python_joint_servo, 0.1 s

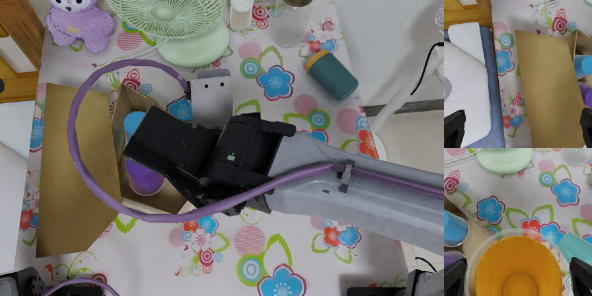R joints 67 101 86 -52 41 52, 257 17 215, 72 2 -70, 9 -99 6, 80. L joints 12 74 90 -80 6 10, 269 352 308, 45 0 -89, 1 -100 1, 90. Camera 2 6 712, 40 0 -92, 0 -100 0
right.servo_j([1.173, 1.763, 1.502, -0.908, 0.714, 0.906])
right.gripper.move(0.080)
left.servo_j([0.213, 1.285, 1.564, -1.390, 0.100, 0.181])
left.gripper.move(0.090)

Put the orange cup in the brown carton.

right.servo_j([1.244, 1.982, 1.600, -0.619, 1.015, 0.922])
right.gripper.move(0.079)
